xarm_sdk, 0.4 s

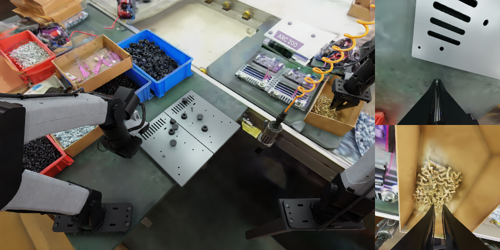R 336 -461 58, -2 2 -100, -38 -92 -1, 16. L 187 245 14, -1 0 -100, -46 -89 0, 5. Camera -91 62 614, 54 -1 -84, -2 -100 0
right.set_servo_cartesian([335.5, -461.3, 57.6, -179.3, 1.3, -22.5])
right.set_gripper_position(140)
left.set_servo_cartesian([186.8, 244.6, 13.5, -180.0, 0.5, -27.7])
left.set_gripper_position(40)

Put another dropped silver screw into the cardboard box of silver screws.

right.set_servo_cartesian([334.4, -461.6, 77.6, -179.5, 1.2, -22.7])
right.set_gripper_position(155)
left.set_servo_cartesian([186.1, 245.9, 31.0, -179.8, 0.9, -27.6])
left.set_gripper_position(0)
